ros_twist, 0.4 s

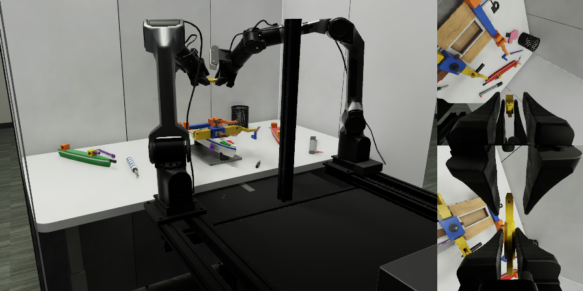R 367 -33 277, 76 13 -63, 64 -32 70, 14. L 385 10 283, 30 -74 -60, 64 -31 70, 29. Camera -816 626 453, 84 -46 -29, -49 -87 -1

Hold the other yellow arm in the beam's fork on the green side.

right_twist: {linear: {x: 0.000, y: 0.000, z: 0.000}, angular: {x: 0.00, y: 0.00, z: 0.00}}
right_gripper: {position: 0.000}
left_twist: {linear: {x: 0.001, y: 0.000, z: 0.003}, angular: {x: 0.00, y: -0.01, z: 0.00}}
left_gripper: {position: 0.000}
